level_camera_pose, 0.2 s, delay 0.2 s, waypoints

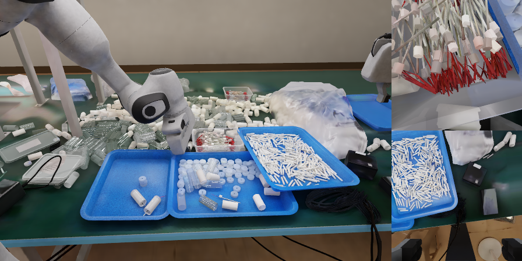R 445 196 457, 0 100 -3, 100 0 -8, 78. L -24 479 690, 28 96 3, -19 9 -98, 35. Camera 498, 0 52 86, 100 0 0
R611549364500600497600500492078 L494620423528596503481509402035

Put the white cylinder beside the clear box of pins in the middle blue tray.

L493620422527596503481508402033
